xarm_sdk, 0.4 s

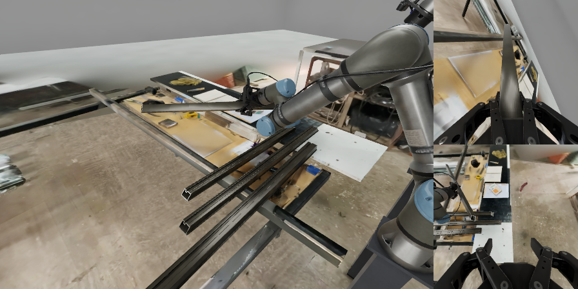R 368 -308 500, 48 2 -88, 1 -100 -1, 88. L 803 136 233, 85 0 -53, 47 -48 74, 45. Camera 125 914 711, 60 -56 -57, -68 -73 0
right.set_servo_cartesian([368.3, -308.1, 499.9, -179.2, -28.7, 0.2])
right.set_gripper_position(850)
left.set_servo_cartesian([802.6, 136.4, 233.3, 125.8, -24.1, 73.8])
left.set_gripper_position(433)

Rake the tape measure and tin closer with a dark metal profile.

left.set_servo_cartesian([828.8, 139.7, 276.1, 118.6, -11.0, 64.4])
left.set_gripper_position(42)
